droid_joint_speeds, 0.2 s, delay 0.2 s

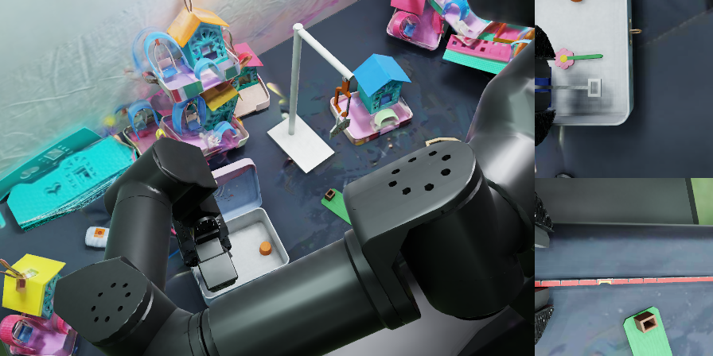R joints 23 -45 47 -130 17 48 24, 105 -83 12, 11 44 -89, 97 -24 0, 37. L joints -54 58 -80 -96 -71 -60 -41, 325 281 63, 0 -1 -100, 36 93 -1, 13. Camera -22 469 1084, 33 -33 -89, -70 -71 0

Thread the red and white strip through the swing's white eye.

[0.04, -0.01, 0.02, -0.05, 0.02, 0.03, -0.03, 0.57, 0.00, 0.01, 0.00, 0.00, -0.03, 0.01, 0.05, 1.00]
